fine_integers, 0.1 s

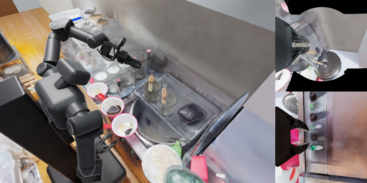R 154 -125 -68, 100 1 2, -1 100 1, 59. L 504 -14 391, 59 -66 -46, -72 -69 5, 17. Camera -37 -647 1078, 42 51 -76, 77 -64 0
15372,-12475,-6811,-13,15531,179,5877,50373,-1395,39111,21775,-8942,12918,1681

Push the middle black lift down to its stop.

15353,-12477,-6824,-25,15534,175,5962,51422,1932,39864,22449,-8460,12970,0
